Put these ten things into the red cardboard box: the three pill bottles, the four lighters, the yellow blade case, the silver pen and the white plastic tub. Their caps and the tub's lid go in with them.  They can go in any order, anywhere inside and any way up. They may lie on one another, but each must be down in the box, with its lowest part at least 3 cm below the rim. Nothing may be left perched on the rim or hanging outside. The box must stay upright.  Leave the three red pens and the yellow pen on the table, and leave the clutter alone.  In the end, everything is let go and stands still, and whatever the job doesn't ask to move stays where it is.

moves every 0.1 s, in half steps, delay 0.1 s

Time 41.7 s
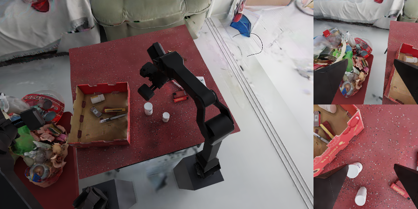C564 R506668354468594515571513569085 L386630300457565563586507551086

R634504535494556505500
R634506533496554505500
R634506533499552504500
R632508532499548502500
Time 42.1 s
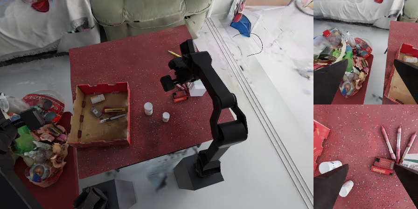C564 R533669361473593524591516538085 L386630300457565563586507551086

R630510534499544502500
R614512529500534500500
R597514524500526500500
R564516517502516501500
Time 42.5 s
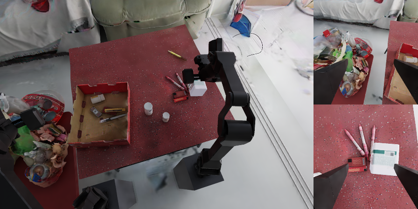C564 R556671366480593530598517513085 L386630300457565563586507551086

R542520512502510501500
R517512507
R506504502
hold
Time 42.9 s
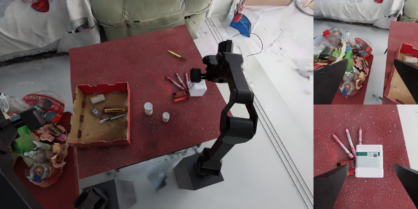C564 R562674368481593532598517509085 L386630300457565563586507551086

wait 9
R496514505
R491526510
R492542514
R491550518501502498500
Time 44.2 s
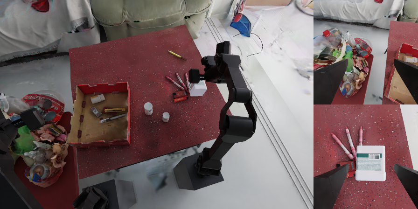C564 R560679370481593532598517509085 L386630300457565563586507551086

R491548518
R492540514
R495526509
R498518506
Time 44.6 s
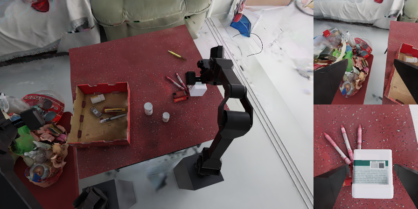C564 R559686372482593532598516509085 L386630300457565563586507551086

R498510501498500499469
R500506500498500499469
R499502502500500500482
R499502502500500500491
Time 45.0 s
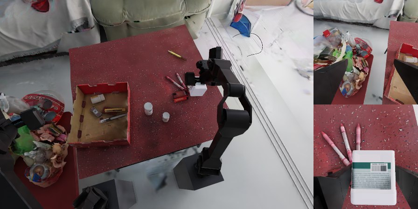C564 R558687373482593532598516509064 L386630300457565563586507551086

R502500501500500500491
R501502498500500500491
hold
hold
hold
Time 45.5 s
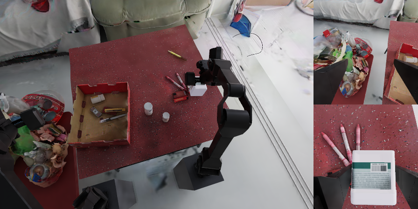C564 R558687373482593532598516509064 L386630300457565563586507551086

hold
R500480500
R499460498
R482430489498502499490
R464408481
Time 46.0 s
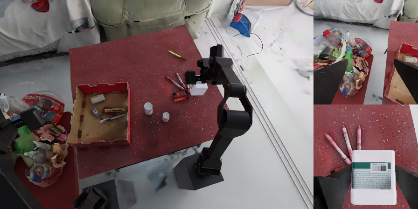C564 R558681372482593531598516508064 L386630300457565563586507551086

R428412462494500498490
R401424446492498500490
R384442435490500499490
R380452434492500498490
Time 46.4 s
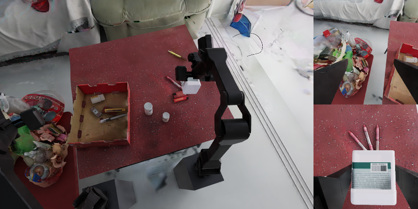C564 R539665362482595526598516508064 L386630300457565563586507551086

R378464433493500496490
R376472432493500494490
R377480431495502494490
R377480431498502493490
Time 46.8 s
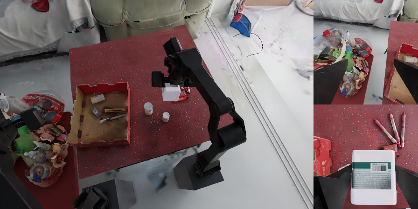C564 R514659348487597522599512508064 L386630300457565563586507551086

R374486432500502494490
R376486432500502494490
R374490432504500495490
R373492434507500498490
